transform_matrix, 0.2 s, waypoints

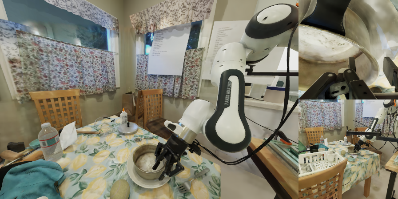R 569 139 48, 39 44 -81, -80 59 -7, 42. Camera 497 429 434, 38 -89 -26, -91 -41 4
matrix: -0.450 -0.804 0.388 0.569 -0.679 0.590 0.437 0.139 -0.580 -0.067 -0.812 0.048; gripper: 0.042

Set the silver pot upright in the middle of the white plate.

matrix: -0.449 -0.807 0.385 0.565 -0.681 0.587 0.437 0.134 -0.579 -0.066 -0.813 0.066; gripper: 0.050
